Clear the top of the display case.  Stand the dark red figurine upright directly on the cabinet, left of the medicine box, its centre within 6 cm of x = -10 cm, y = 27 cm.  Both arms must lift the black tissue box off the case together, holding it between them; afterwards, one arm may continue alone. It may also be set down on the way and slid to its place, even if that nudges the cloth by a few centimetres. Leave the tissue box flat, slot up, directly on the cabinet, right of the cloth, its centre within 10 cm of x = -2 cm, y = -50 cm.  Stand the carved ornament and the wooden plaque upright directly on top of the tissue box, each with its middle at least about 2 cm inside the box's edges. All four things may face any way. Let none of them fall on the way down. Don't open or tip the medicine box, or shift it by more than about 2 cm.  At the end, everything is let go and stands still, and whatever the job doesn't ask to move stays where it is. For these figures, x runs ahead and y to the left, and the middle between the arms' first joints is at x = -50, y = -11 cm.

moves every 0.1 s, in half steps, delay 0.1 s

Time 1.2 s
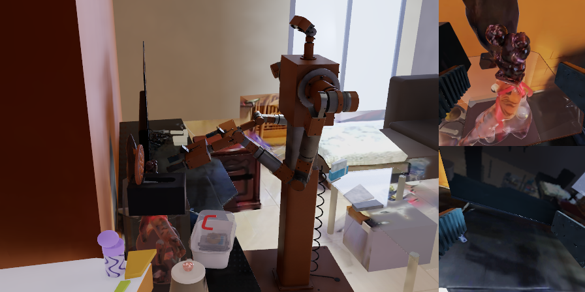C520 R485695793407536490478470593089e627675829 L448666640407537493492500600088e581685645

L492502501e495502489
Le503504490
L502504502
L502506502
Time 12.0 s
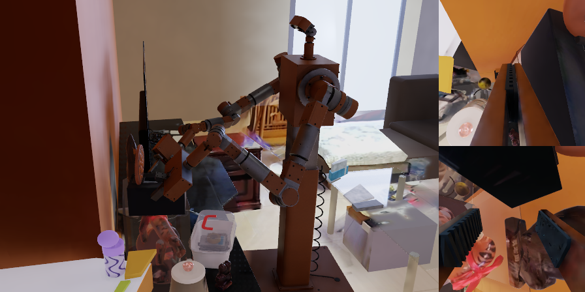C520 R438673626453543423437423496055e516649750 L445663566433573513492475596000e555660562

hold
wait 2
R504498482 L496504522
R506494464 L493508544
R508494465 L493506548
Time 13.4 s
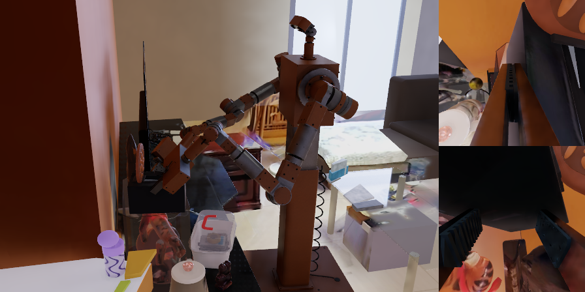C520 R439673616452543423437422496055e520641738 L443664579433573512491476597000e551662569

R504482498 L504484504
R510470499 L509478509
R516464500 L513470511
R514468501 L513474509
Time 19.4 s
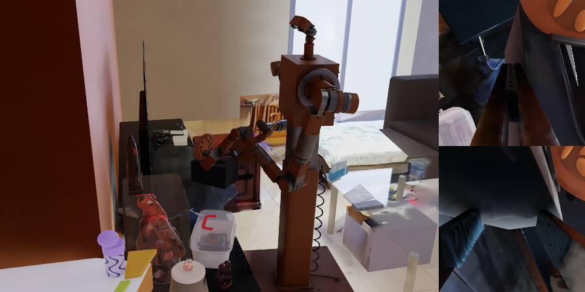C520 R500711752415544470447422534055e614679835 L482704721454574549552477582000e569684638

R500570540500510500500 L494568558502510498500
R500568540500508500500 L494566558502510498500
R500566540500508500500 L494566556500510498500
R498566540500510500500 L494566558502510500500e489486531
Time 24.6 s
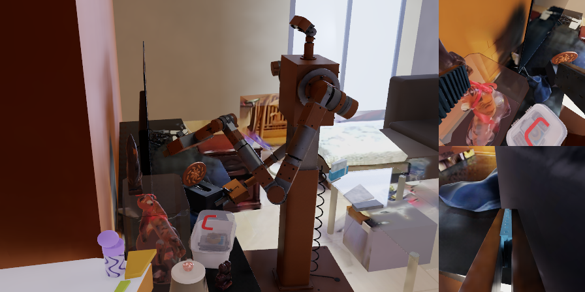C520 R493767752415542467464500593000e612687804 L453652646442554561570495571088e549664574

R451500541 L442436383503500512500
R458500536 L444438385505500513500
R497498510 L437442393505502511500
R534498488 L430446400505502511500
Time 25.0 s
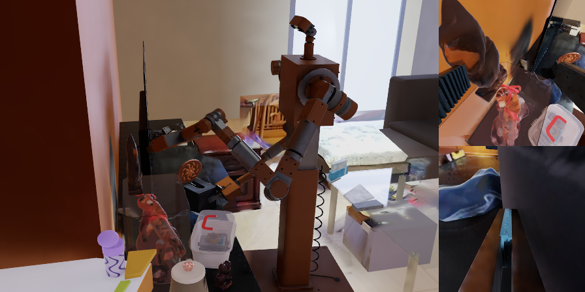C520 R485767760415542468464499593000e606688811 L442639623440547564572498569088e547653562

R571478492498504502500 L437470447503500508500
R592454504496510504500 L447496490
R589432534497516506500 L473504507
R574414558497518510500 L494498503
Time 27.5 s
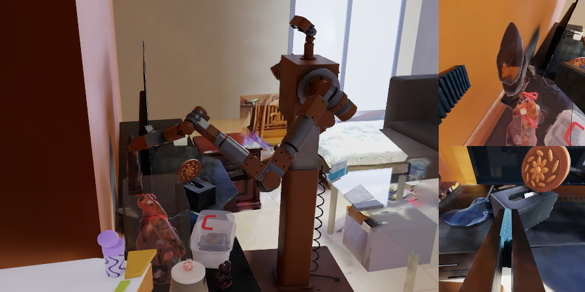C520 R515737776406531485484501599000e647668803 L429635615437543565572500569088e540646562

L457528548500504502500
L456528552
L457528548
L468520537
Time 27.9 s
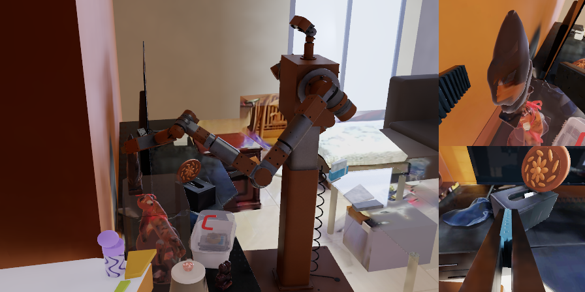C520 R515737776406531485484501599000e647668803 L419641625438542566573501568088e535646569

L479514526
L491506513502500500460
L498502504502500500460
L500500500500500500460
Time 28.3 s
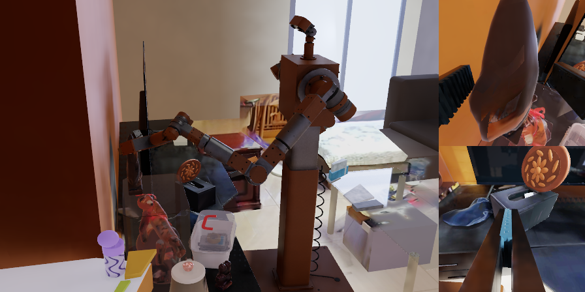C520 R515736776406531485484501599000e647668803 L415644629438542566573500568072e532646574

L500500500500500500460
L500500500500500500460
L500500500500500500460
L500500500500500500460
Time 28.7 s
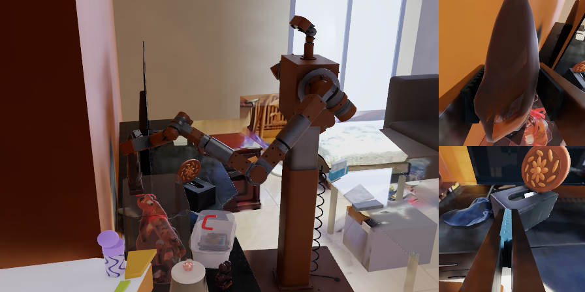C520 R515736776406531485484501599000e647668803 L415644629438542566573501568041e532646574

L500500500500500498460
L504484500
L510470501
L512464501
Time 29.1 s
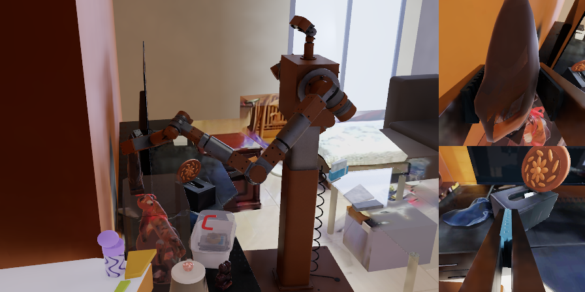C520 R515736776406531485484501599000e647668803 L416643629439543566574500568042e531646574

L510460501
L506476501
L500490500
hold
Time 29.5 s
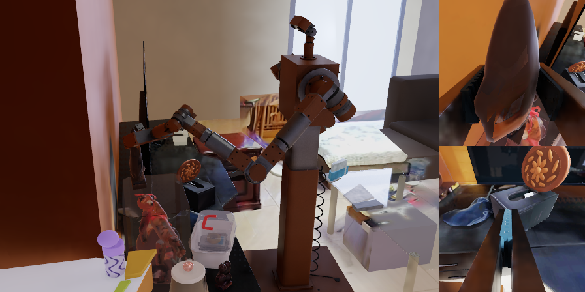C520 R515736776406531485484501599000e647668803 L418638629439543566574500568042e531644572

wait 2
L510496517
L521496532500502502490
L538498562500508500490
L552498582500510500490
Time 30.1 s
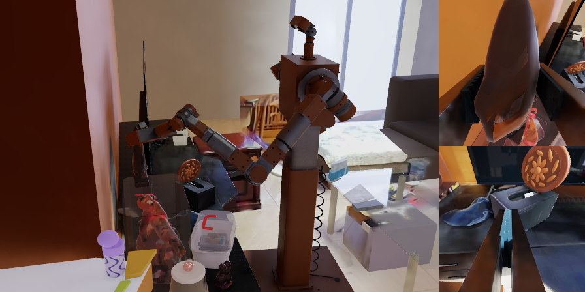C520 R515737776406531485484501599000e647668803 L421637634440543567574501567041e532646573

L562496599502510500490
L567498608500510500490
L568500612500512500490
L568498612502512500490
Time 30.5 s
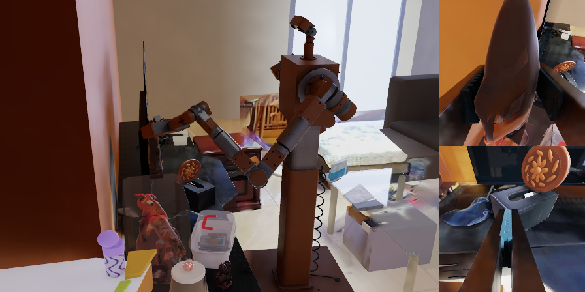C520 R515737776406531485484501599000e647668803 L434637655445543571579501561041e533652579

L564504612502510500490
L562510615500510500490
L558520617500512500490
L554524616502512500490
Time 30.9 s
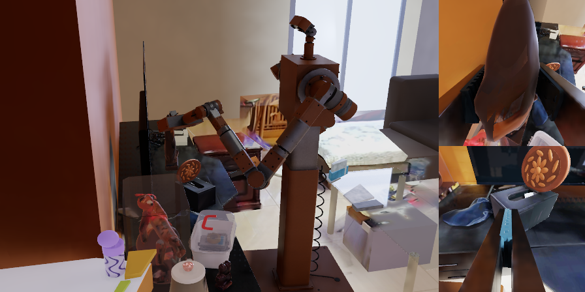C520 R515737776406531485484501599000e647668803 L447639678450543575584501555041e533658590

L548532616500510498490
L546538618500510498490
L540544617502510500490
L536552616502508500490
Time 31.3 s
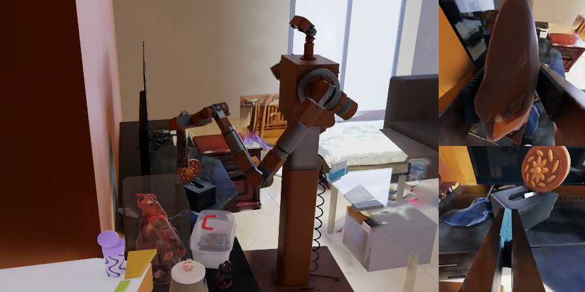C520 R515737776406531485484501599000e647668803 L456646702456543579587501549041e535664605

L534556614500508498490
L532558614500508498490
L530558612500508500490
L530558612500508500490
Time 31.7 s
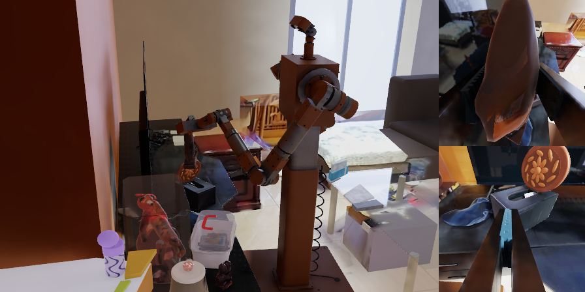C520 R515737776406531485484501599000e647668803 L462658726460544581590501544041e539669620

L530558612502508498490
L530558612502508498490
L528562610500508500490
L526564609500508500490
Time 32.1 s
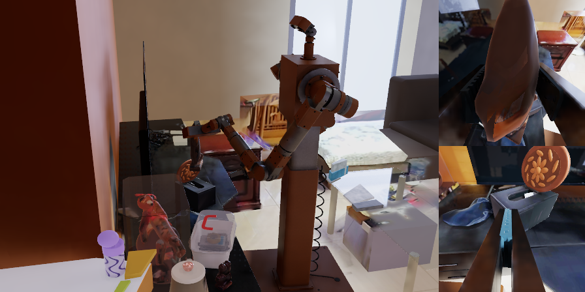C520 R515737776406531485484501599000e647668803 L467669746464543583592500539041e543671633

L520580597500506498490e523494571
L511594584500506498490e521492563
L502598561
L494596542
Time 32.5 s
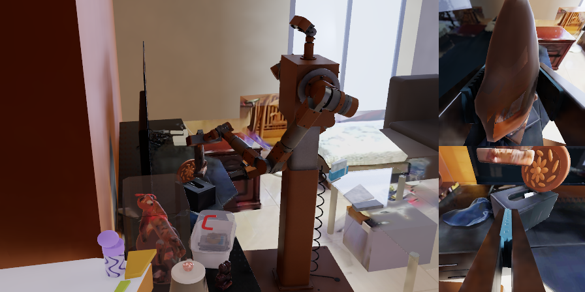C520 R515737776406531485484501599000e647668803 L471689768469543585594500535041e547669648

L491574523
L493550513
L495520508
L500504504
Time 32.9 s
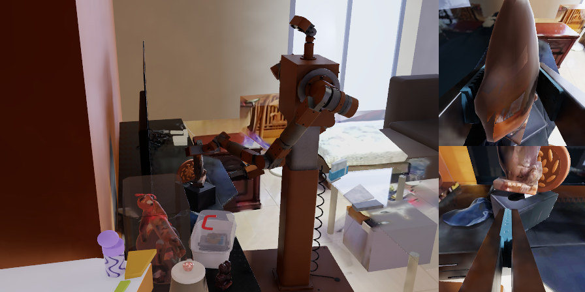C520 R515737776406531485484501599000e647668803 L469703772469543585594500534041e546666652

hold
hold
hold
L500516500
L500532500
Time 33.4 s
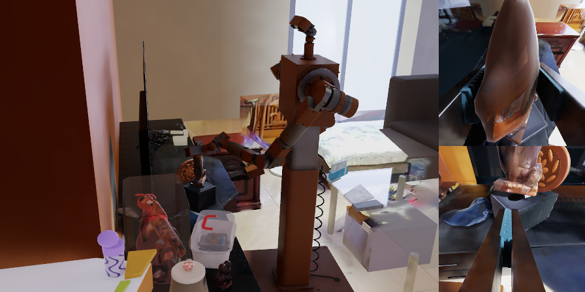C520 R515737776406531485484501599000e647668803 L469704772469543585594500534041e546666652

L502532500
L500522500
L500510500
hold
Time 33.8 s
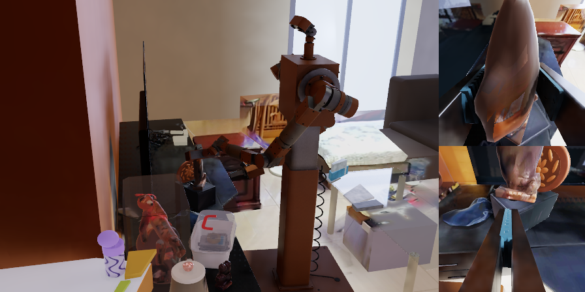C520 R515737776406531485484501599000e647668803 L469709772469543585594499535041e545665653

hold
hold
L500502500500500500540
L500502500500500502540
L502502500500500500540
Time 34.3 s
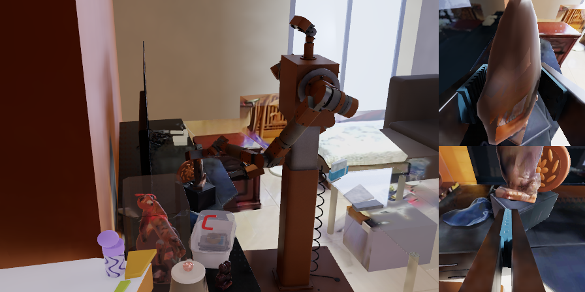C520 R515737776406531485484501599000e647668803 L469708773469542585594500535051e545665653

L502500500500500500531
L500500498500500500518
L500502498498500500506
hold
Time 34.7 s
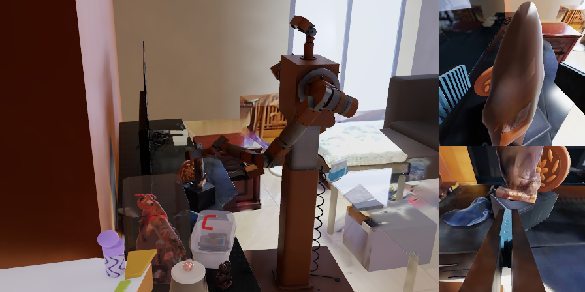C520 R515737776406531485484501599000e647668803 L469708773468542585594500535088e546665653

hold
hold
L508492483
L514484465
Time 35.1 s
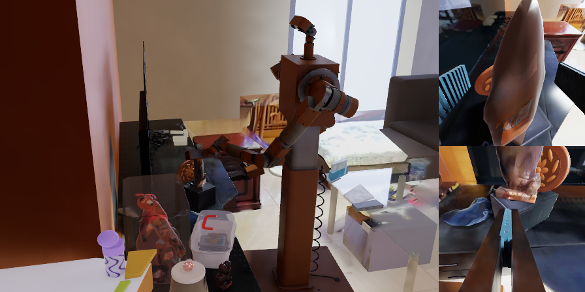C520 R515737776406531485484501599000e647668803 L469707772468543585594501535088e546666651

L521474440
L526462424
L529456421
L528452425e541538452
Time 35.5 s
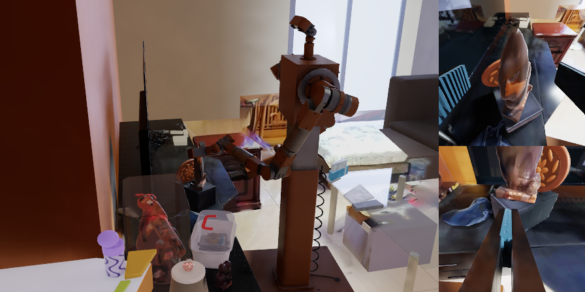C520 R515737776406531485484501599000e647668803 L474700760469543585594500534088e552674641

L520460442e535528472
L515468457
L508484479
L501498494
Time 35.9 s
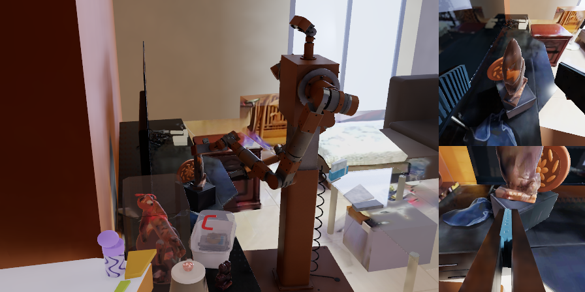C520 R515737776406531485484501599000e647668803 L478692749469542585594501534088e557679634

hold
hold
hold
hold
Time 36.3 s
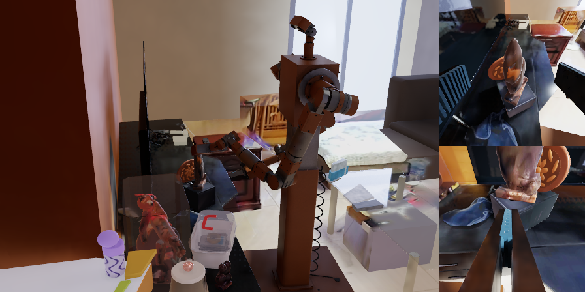C520 R515737776406531485484501599000e647668803 L478692749468543585594501535088e557680634

hold
hold
hold
hold
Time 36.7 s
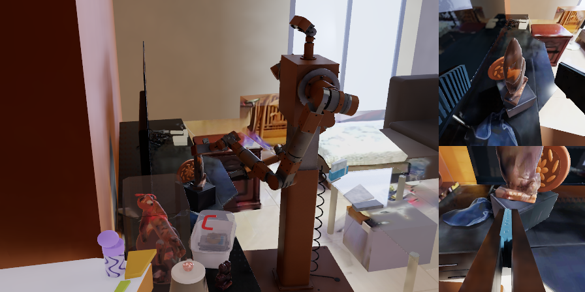C520 R515737776406531485484501599000e647668803 L478692749468543585594501535088e557680634

hold
hold
hold
hold
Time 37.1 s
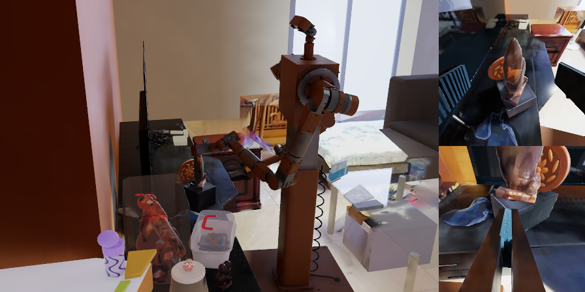C520 R515737776406531485484501599000e647668803 L478692749468543585594501535088e557680634

hold
hold
hold
hold
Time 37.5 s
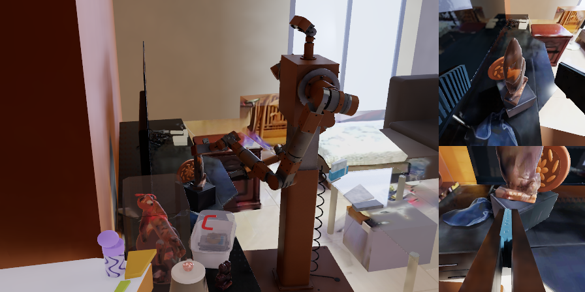C520 R515737776406531485484501599000e647668803 L478692749468543585594501535088e557680634

done
